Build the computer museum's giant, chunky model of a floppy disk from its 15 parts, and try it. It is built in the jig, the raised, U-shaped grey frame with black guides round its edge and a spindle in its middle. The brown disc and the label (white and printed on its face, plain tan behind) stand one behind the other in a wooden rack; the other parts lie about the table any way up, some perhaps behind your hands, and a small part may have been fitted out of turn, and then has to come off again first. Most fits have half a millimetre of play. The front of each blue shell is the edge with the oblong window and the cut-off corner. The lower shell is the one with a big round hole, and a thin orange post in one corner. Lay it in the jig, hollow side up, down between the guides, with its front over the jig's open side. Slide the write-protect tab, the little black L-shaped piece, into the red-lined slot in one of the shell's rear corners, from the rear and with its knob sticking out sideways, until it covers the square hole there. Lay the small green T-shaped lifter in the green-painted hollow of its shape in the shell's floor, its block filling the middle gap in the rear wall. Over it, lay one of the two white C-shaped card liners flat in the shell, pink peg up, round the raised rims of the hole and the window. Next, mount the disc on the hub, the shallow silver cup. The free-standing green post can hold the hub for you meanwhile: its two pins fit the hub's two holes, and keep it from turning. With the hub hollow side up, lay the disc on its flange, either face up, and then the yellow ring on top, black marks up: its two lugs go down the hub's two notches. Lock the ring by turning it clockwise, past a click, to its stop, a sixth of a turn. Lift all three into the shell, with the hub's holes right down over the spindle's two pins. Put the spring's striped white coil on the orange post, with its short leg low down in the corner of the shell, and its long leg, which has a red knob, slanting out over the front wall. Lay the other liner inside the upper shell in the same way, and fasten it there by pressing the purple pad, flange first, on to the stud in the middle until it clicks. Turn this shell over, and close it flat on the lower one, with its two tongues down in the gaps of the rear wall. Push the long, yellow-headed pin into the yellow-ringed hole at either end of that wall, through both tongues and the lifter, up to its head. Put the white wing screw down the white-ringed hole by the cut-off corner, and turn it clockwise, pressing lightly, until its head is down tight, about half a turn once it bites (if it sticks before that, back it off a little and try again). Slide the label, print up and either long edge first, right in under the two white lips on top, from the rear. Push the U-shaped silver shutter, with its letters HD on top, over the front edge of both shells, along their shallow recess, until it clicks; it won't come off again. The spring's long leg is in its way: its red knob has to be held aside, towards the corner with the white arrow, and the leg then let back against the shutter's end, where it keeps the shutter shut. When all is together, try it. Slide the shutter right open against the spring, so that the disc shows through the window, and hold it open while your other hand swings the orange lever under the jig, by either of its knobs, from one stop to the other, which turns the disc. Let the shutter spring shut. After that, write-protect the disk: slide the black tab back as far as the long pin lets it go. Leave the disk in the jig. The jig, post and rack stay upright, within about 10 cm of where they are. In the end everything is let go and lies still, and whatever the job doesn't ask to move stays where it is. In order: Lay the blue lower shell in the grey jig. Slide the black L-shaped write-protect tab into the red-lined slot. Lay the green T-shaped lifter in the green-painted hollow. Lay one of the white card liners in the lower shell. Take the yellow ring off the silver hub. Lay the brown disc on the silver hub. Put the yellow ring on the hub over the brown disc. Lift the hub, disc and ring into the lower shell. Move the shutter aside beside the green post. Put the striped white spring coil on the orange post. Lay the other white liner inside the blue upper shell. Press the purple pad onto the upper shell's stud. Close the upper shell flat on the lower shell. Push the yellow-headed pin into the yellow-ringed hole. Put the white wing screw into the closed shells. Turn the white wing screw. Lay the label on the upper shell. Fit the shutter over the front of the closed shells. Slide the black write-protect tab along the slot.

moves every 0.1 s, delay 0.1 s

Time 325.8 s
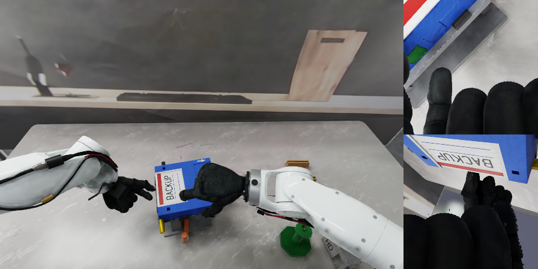C544 R494631323453585477581531450047e599594257 L459649341591537521464593491027e382569273

hold
Le500495502
Le500495502
hold
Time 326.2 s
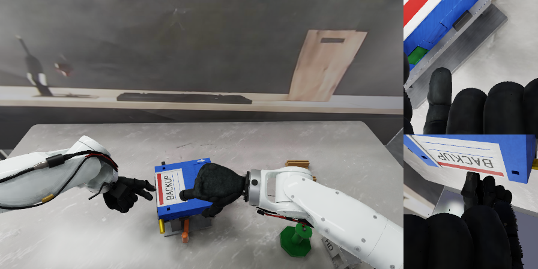C544 R494631323453585477581531450047e600593257 L459649341591537521464593491027e382569273

hold
hold
R513489514497516501507 L490492498502504500500
R525478528494532501507 L480485495504508501500
R541475525493538500500 L485468494509520504500
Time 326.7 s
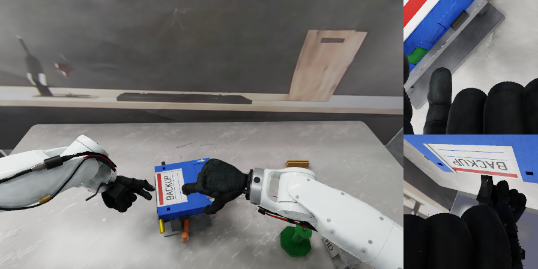C544 R499628329448584485566529431052e603591253 L455646340592537516463593496027e381565272

R548477516493537500500 L499455493513531506500
R558484507493536500500 L519453495515536506500e502465510
R562487502493536501500 L531459496515536506500e510465518
R566494496492535500500 L543468495515537507540
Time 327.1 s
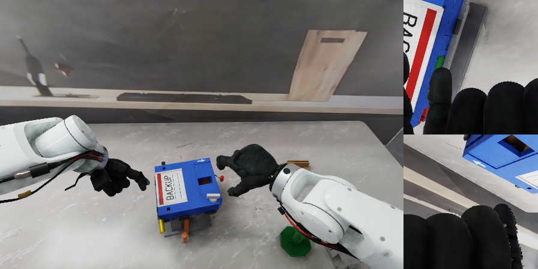C544 R523620335444583506519520404053e612582242 L461630337587545480463586534027e381555274

R566497491493533500500 L549474496516537508540
R567502486493532499500e515463476 L555485496516537507540
R566506484493531499500e512462481 L557491497515537507529
R564511480493531500500 L552503497514537508517
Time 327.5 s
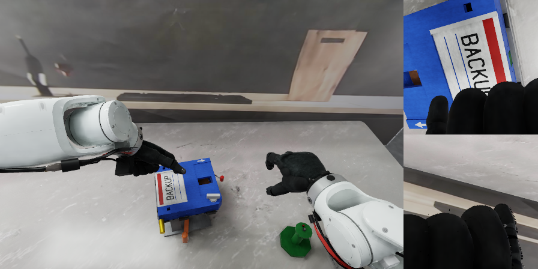C544 R551621331451584523471509405053e618567233 L482623336562561451482572568089e393546286

R563514478494531499500 L549510499515537508505
R561519474493528500500 L537523499515537508500e539504523
R535513483496515500500 L518517499508521504500e520507511
R517505493498505498500e500481505 L504508498501504501500
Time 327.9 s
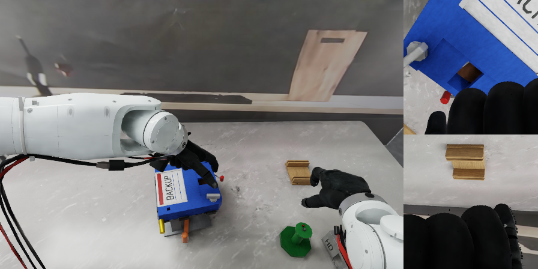C544 R572626323460585533439502421053e620553232 L497629335531576442512557581093e407544295

R504502497
hold
hold
hold
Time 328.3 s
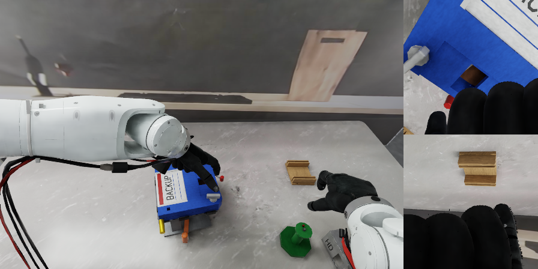C544 R573626323461586532439502421053e620550233 L497629335531576443511557582093e408545296

hold
R499500501501500500500e500502499
R496500502501500502500e500507498
R493500504502499503500e500513496
R489499507503499504500e500519495
R487498510504499504500e499526493
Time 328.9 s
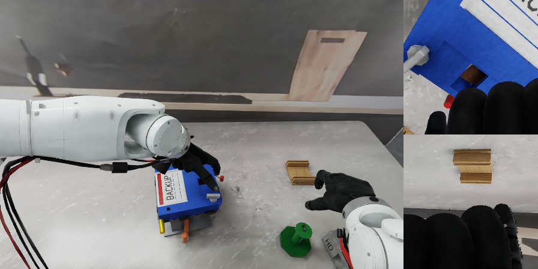C544 R571626324458585533440502420053e620553232 L497629335531576443511557582093e408545296

R487497511505499505500e497532490
R489498510505500506500e495535487
R491499510505501506500e492538486
R493499511505502505500e489541485
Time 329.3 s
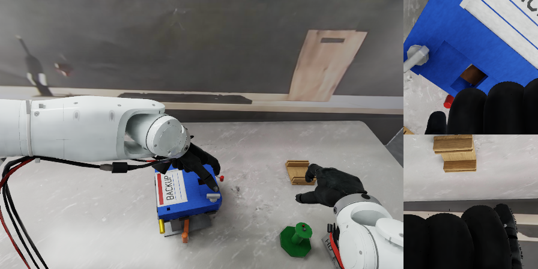C544 R565625328451578539441504420053e618568227 L496629336531576443511557582093e408545296

R497499511505503504500e485543483
R501500510504505504500e481544481
R508502508504507503500e477544480
R513504506503509502500e472543478
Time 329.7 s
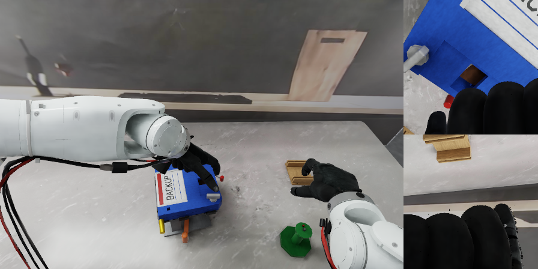C544 R564624332451574546437507423053e612583221 L496629336531576443511557582093e408545296

R519509502501511502500e468541478
R524513498499513501500e464538478
R529517493497515500500e461535477
R531521488496516500500e459531478
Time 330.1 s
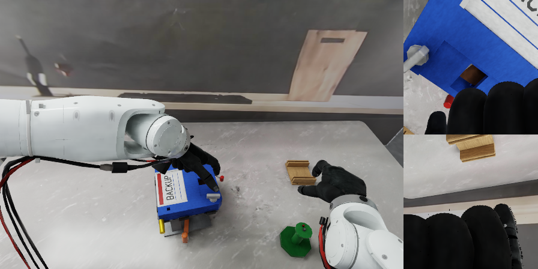C544 R574628332460573555424507436053e597600211 L496629336531576443511557582093e408545296

R533525482494516500500e457526478
R533529476492517500500e456522479
R532531471491517500500e456518481
R529532467490516500500e458514483
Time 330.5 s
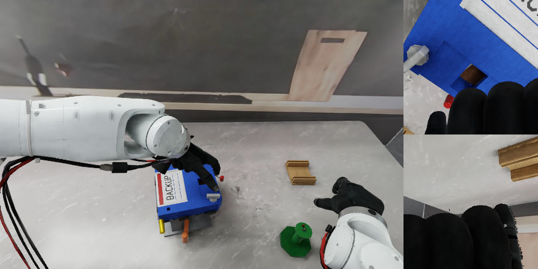C544 R586638324474579556411503454053e580610204 L496629336531576443511557582093e408545296

R526531463489516500500e460511485
R522530463489515500500e463508488
R517528464489513501500e467506491
R513524467490511501500e471504492
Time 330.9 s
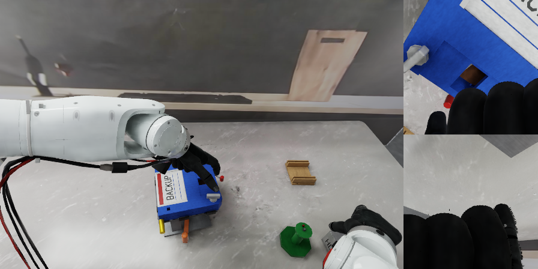C544 R595649309485587548404498473053e566614199 L496629336531576443511557582093e408545296

R510519472492509501500e477502494
R506515478494507501500e483501496
R504509486496504500500e490500497
R502505493e496500499
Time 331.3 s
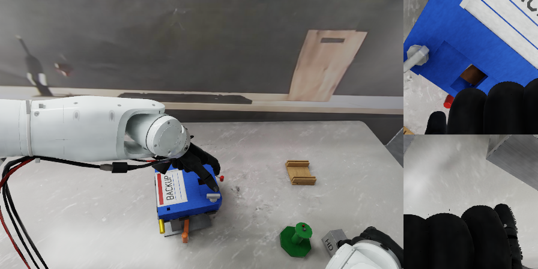C544 R598654301489590542402496483053e558614197 L496629336531576443511557582093e408545296

R501502497
R500502498
R500502498
R501502498
R501502498
R500501499
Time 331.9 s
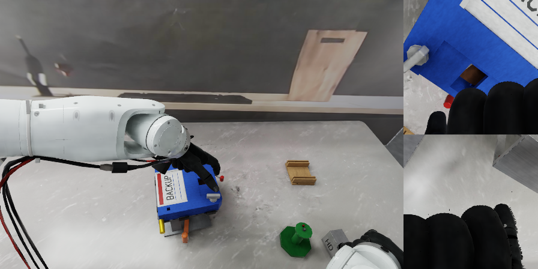C544 R598655300489590541402496483053e557614196 L496629336531576443511557582093e408545296

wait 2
R499509501
R498516501500500501500
R497516501e480504505
R499512501e476505505
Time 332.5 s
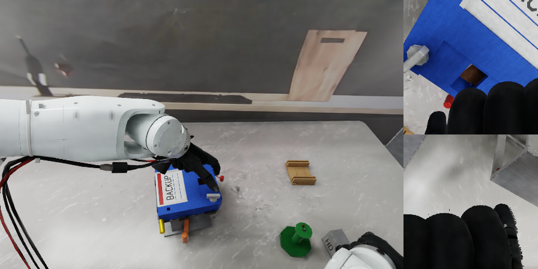C544 R598660300488591541402495483053e555615197 L496629336531576443511557582093e408545296

R500510501
R501509501
R500508501
R500506501e488502504
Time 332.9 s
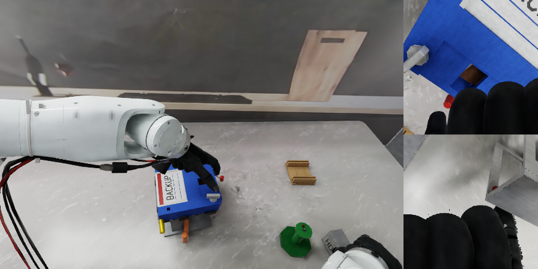C544 R598664300488591541402495483053e550616198 L496629336531576443511557582093e408545296

R500502503500501500494e487503506
R501499505500501500494
R501498507501500500489
R500498506501500500492
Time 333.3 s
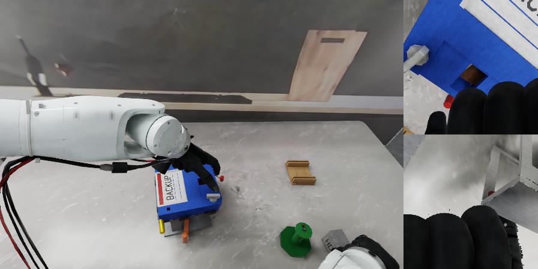C544 R598664302488591541402495484044e547616200 L496629336531576443511557582093e408545296

R500499504500500500476
R500499503500500500479e495502504
R500499502500500500485e495501502
R500499501501500500485
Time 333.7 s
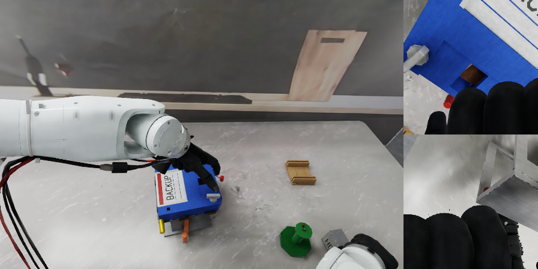C544 R597664303488591541402495483037e547617201 L496629336531576443511557582093e408545296

R501499501500500500485
hold
hold
hold
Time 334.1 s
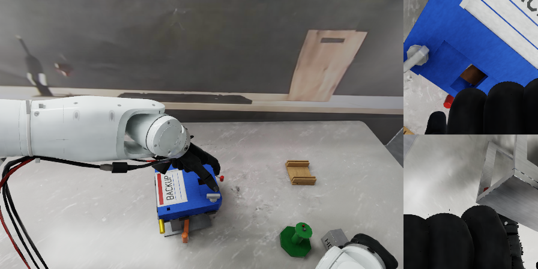C544 R597664303488591541402494484037e547617201 L496629336531576443511557582093e408545296

hold
R501488507504498504490
R501477513507497509490
R503473518510495511490
R502478521511494513490
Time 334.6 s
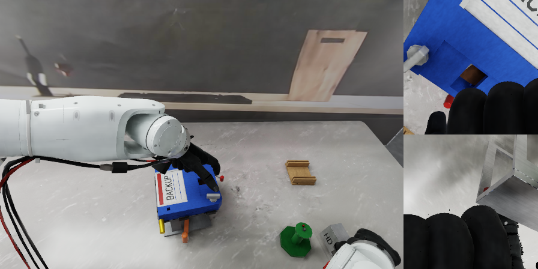C544 R597658307475585547404484478037e549617202 L496629336531576443511557582093e408545296

R502482521511494513490
R501482522510494513490
R499484523509493513490
R497486523509492513490
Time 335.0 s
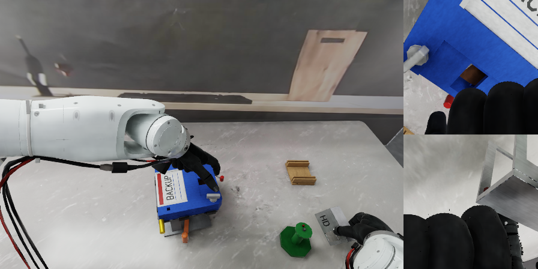C544 R596652315457572554410471466036e552619205 L496629336531576443511557582093e408545296

R495488523508491514490
R494489524507491514490
R491489526505490514490
R488490526504490514490
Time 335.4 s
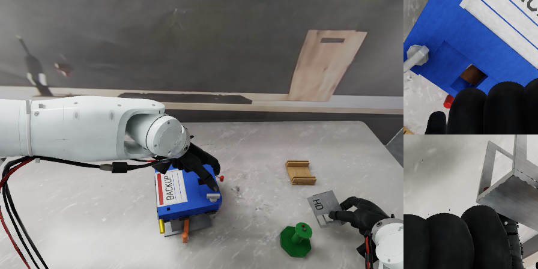C544 R591647326433553553426457449036e557621214 L496629336531576443511557582093e408545296

R485491528503489514490
R482493528501489515490
R478495528498489515490
R474496527496489514490
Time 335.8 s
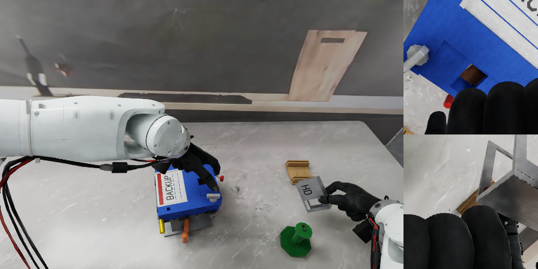C544 R584645337417536542445443439036e563621226 L496629336531576443511557582093e408545296

R483497517497494509490
R482497516495495509490
R474499518491493512490
R468498521489492513490
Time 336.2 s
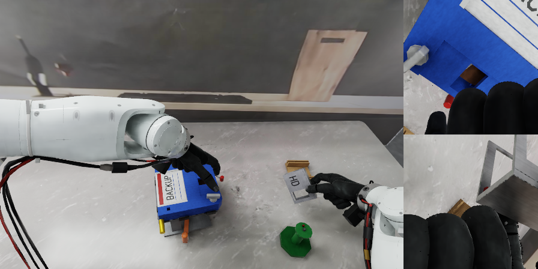C544 R575644344408526531461431440036e566620237 L496629336531576443511557582093e408545296

R468499518487494512490
R469500514486495512490
R469501512485496511490
R470502509485498510490 L502507500500502500500
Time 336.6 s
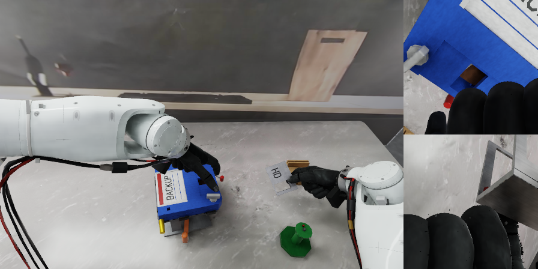C544 R565644349403516521476416451036e568617248 L496629336531576443511557582093e408545296

R469501507485498510490 L504514500501504500500
R469502504484499511490e507491517 L504519500501505501500
R469503503484500510490e508491515 L504519499501505501500
R474505499484501508490 L504517500501505501500
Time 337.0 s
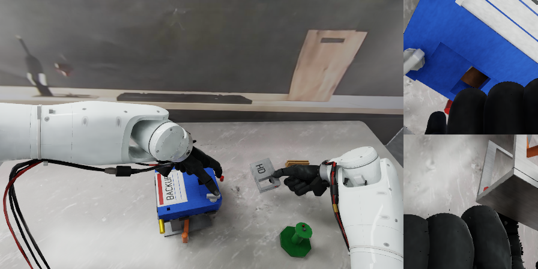C544 R553645351402505518490405471036e569614257 L498634336527578443515555582093e410547297

R476503498487501508490 L503515499501504501500
R480502499490501506490 L503512500501503501500
R488501499494500503490e507496503 L502507499
R490500499496500503490e509497500 L502506500
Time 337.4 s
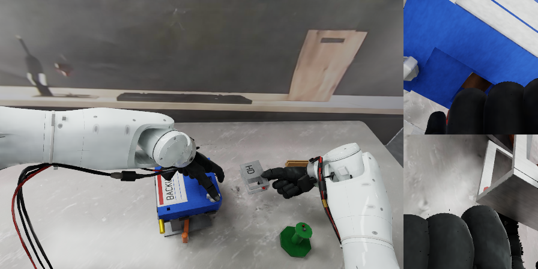C544 R543646351402498519500401488036e569613260 L499639336524579443519554582093e412549298

R492503497495501502490 L501506500500502500500
R490502497495501503490 L501506499
R490501497495500503490 L501506500
R491501498495500503490 L502505500501501501500
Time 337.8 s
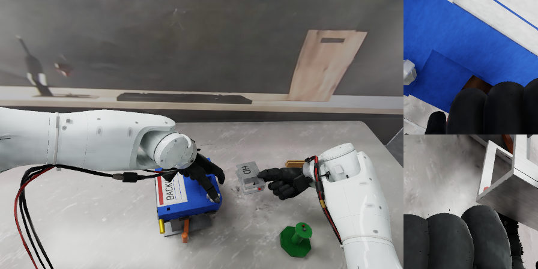C544 R541647350402497521502400493036e571612260 L499640336523579443520554582093e413550298

R491500498496501503490e506497501 L502505499
R491500498496501503490e508497499 L502505499500502500500
R495503497497500501490 L501504499
R497502498 L500503500
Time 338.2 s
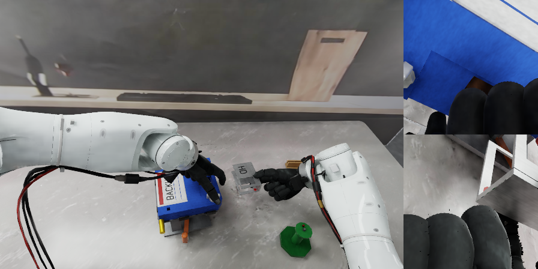C544 R538647350403494522506400498036e572611261 L500642336521579443521553582093e414551299

hold
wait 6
L504500508
L508500516
L509499521
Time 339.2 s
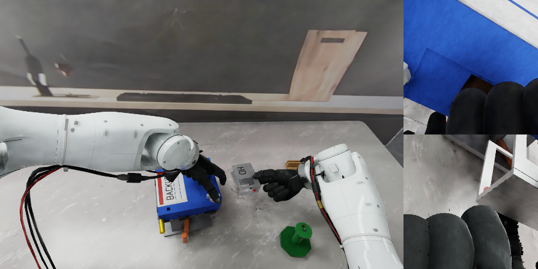C544 R538647349403494522506400499036e572611261 L501643339521579443522553582093e417552299

L509499522
L507499523
L505499524
L503499523
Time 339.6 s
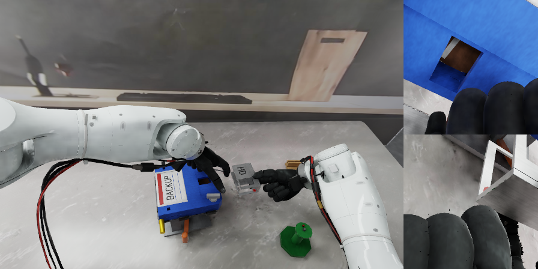C544 R538647349403494522506400499036e572611261 L504643347521579443522553582093e423553301

L502499520
L501499516
L501499509
L500499507
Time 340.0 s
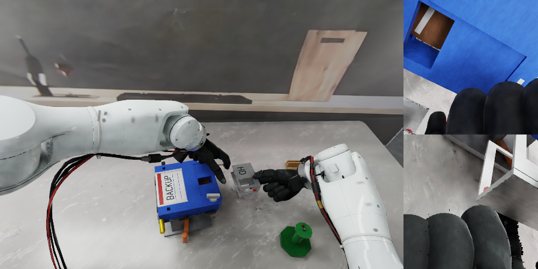C544 R538647349403494522506400499036e572611261 L505643353521580443522553582093e427555302

L500499507
L500499509
L500499509
L500499508
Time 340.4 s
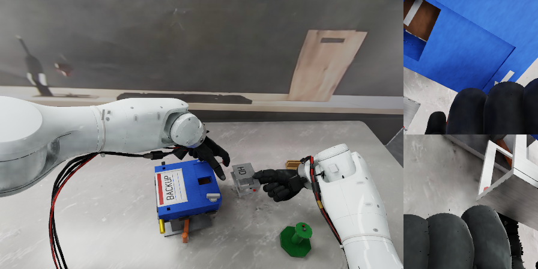C544 R538647349403494522506400499036e572611261 L505643356521579443522553582093e429555302

L499499507
L500499505
L500499502
hold
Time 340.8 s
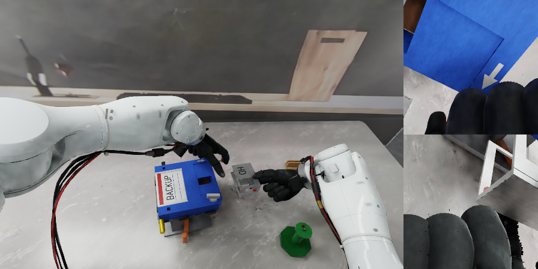C544 R538647349403494522506400499036e574611260 L504643358521580443522553582093e430556302

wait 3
Re514494499
Re528488498
R503504499499499497490e533483499
R502504499e533480501
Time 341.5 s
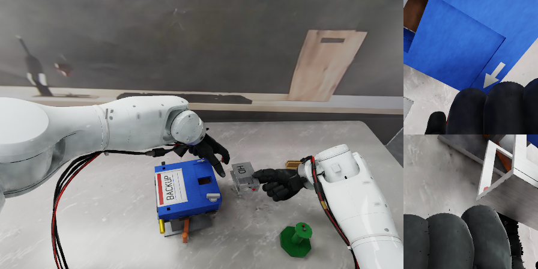C544 R536645350403490522510401498036e580608260 L505643358521579443522553582093e430556302

R506508499499500496490e535476502
R511513497498501494490e536472502
R512515497498501493490e536468504
R511514497498502494490e537462507
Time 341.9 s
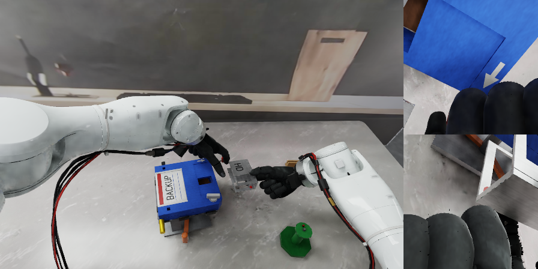C544 R536645350402491520509400498036e588602261 L505643358521579443522553582093e430556302

R509509498498502497490e539454510
R507507499499502498490e542445515
R509508499498503498490e543435519
R512509499498504497490e544426523
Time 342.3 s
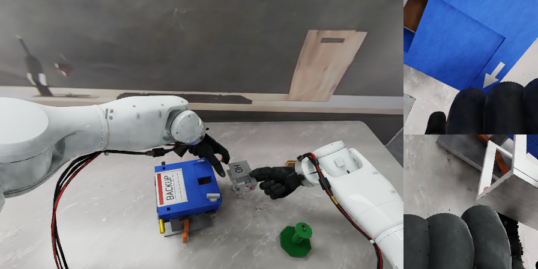C544 R534645350402491517509400497036e591598263 L505643358521579443522553582093e430556302

R515511499497505497490e543417528
R518513498496507497490e541408532
R522514499496508497490e538399537
R527516499495510497490e534391541
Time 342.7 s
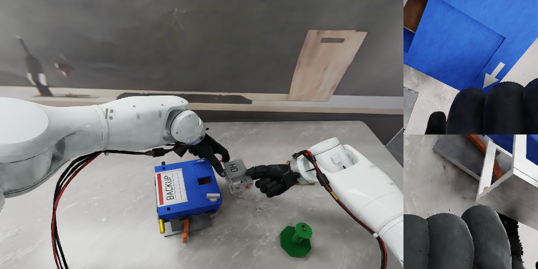C544 R530643350401490512509401495036e593594266 L505643358521579443522553582093e430556302

R530518499495511497490e530388543
R534519500494512496490e528393540
R538520501494514496490e526398537
R542521502493515496490e524403534
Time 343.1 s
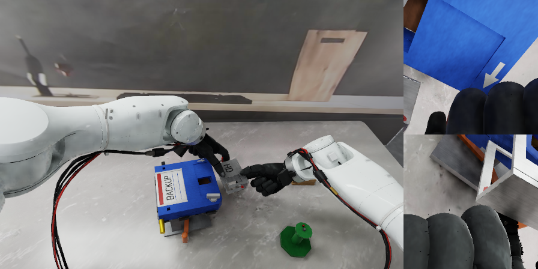C544 R526642349401489507510401495036e595589269 L505643358521579443522553582093e430556302

R546522502493516496490e523408530
R549523504493518495490e522413527
R552523505493519495490e520418524
R555524506493520495490e519424521
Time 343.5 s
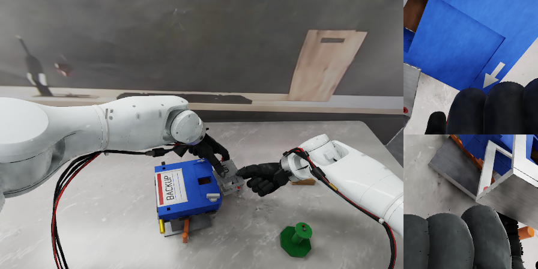C544 R523641348401488504512401495036e596584272 L505643358521579443521553582093e430556302

R557525507493521494490e518429517
R560525508493521494490e517435514
R561526508493522493490e517441511
R562526509493522493490e516447508
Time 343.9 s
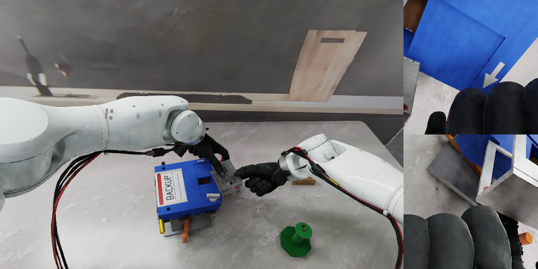C544 R522641347401487503513401495036e597578275 L505643358521579443521553582093e430556302

R562526509493522493490e515454505
R561526510494521493490e514460502
R560525510494521493490e513467499
R555522510495520493490
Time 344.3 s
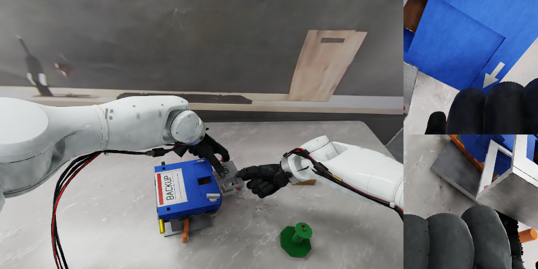C544 R525642347401488505512401496036e598572277 L505643358521579443521553582093e430556302

R550519510495518494490
R539516507495515497490e508485497
R531514505496513498490e506486499
R534515506496513496490
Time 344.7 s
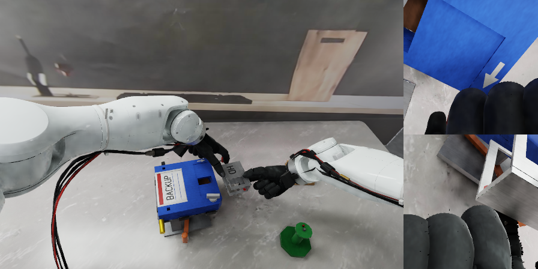C544 R529644348401490510509400497036e599568277 L505643358521579443521553582093e430556302

R534515507496514497490
R533514507496515497490
R524510505497511498490
R511502504498507501490
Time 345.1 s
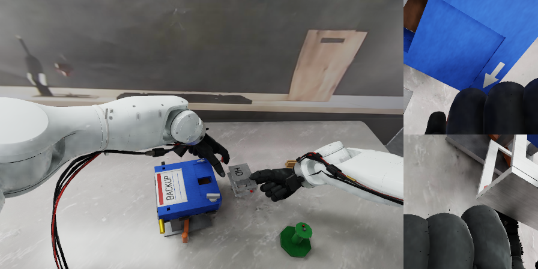C544 R537648348402495518505400499036e600567277 L505643358521579443521553582093e430556302

R504499504499505502490
R504500503499503501490
R503500502
R502500502
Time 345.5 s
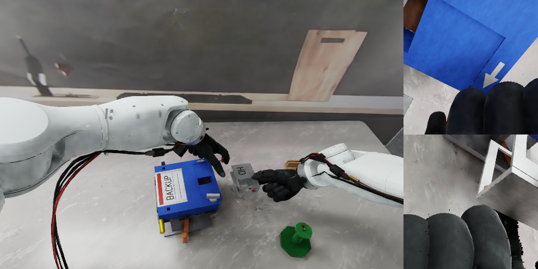C544 R538647349402494521506400499036e601566277 L505643358521579443521553582093e430556302

hold
hold
hold
R492501500500500499490
R483502499499499498490
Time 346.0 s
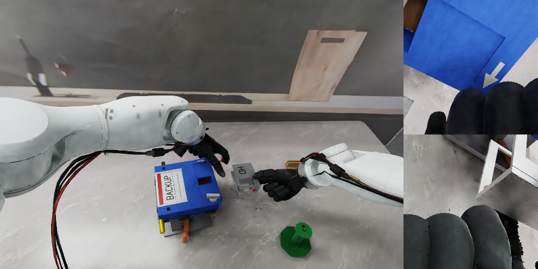C544 R538648350403495522505400499036e600566277 L505643358521579443521553582093e430556302

R485501498
R487500499
R489501500499499499490
R486501498
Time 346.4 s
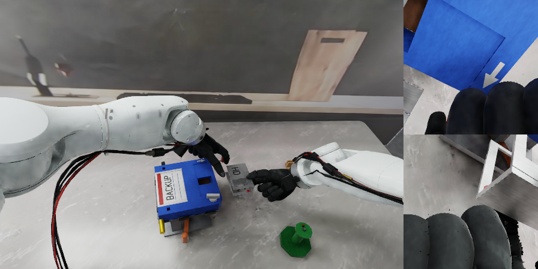C544 R532648349402496521504400501036e599566278 L505643358521579443521553582093e430556302

R491500499
R493500500
R493501499500500499490
R491501498
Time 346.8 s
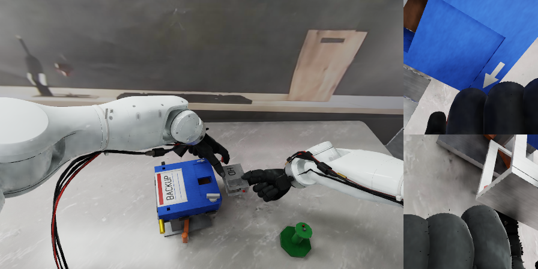C544 R529649349402497520503400501036e598567280 L505643358521579443521553582093e430556302

R491501498499499499490
R491501499
R493500500
R497500500
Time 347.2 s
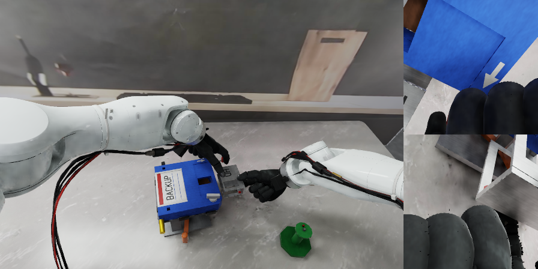C544 R526649349402498520502400502036e597567280 L505643358521579443521553582093e430556302

hold
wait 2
R496500499499499501490
R493500498
R493500498500499501490
